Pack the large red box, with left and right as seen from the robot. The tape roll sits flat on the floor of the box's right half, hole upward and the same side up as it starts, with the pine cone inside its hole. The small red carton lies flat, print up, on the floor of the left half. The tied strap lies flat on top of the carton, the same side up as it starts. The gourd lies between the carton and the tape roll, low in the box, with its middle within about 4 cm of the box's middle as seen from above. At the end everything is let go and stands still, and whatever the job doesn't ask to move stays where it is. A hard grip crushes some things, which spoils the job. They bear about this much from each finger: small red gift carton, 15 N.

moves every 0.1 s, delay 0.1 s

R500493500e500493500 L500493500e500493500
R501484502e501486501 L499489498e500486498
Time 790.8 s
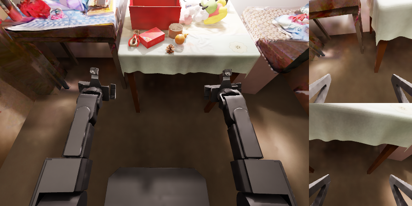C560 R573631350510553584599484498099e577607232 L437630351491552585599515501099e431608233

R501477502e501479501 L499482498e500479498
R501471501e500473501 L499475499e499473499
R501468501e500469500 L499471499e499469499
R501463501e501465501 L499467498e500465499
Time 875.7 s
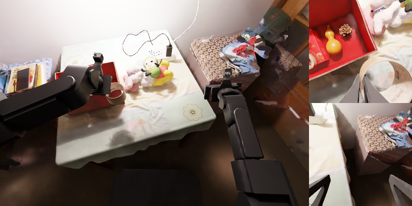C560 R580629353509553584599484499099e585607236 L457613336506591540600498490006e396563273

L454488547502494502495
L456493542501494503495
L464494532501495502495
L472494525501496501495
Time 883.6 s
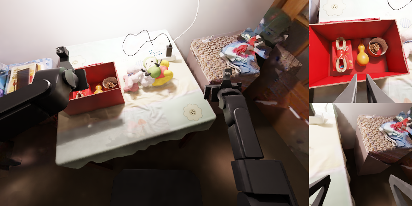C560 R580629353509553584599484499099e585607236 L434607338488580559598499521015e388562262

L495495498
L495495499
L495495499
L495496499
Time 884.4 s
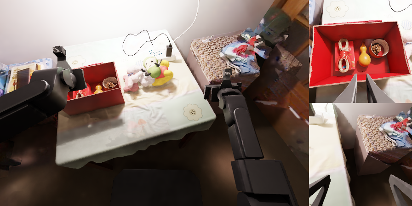C560 R580629353509553584599484499099e585607236 L433606338487579560598500522015e387561261

hold
hold
hold
hold
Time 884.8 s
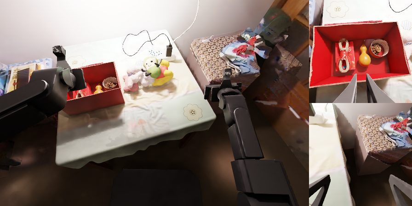C560 R580629353509553584599484499099e585607236 L433606338487579560598500522015e387561261

hold
hold
hold
hold
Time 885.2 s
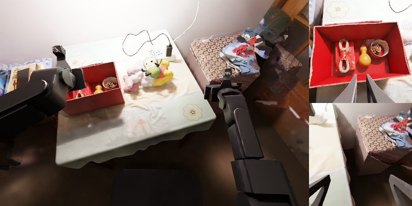C560 R580629353509553584599484499099e585607236 L432606338487579560598500522015e387561261

hold
hold
hold
hold
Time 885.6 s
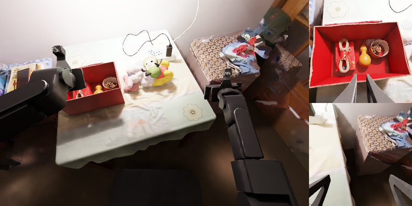C560 R580629353509553584599484499099e585607236 L432606338487579560598500522015e387561261

done
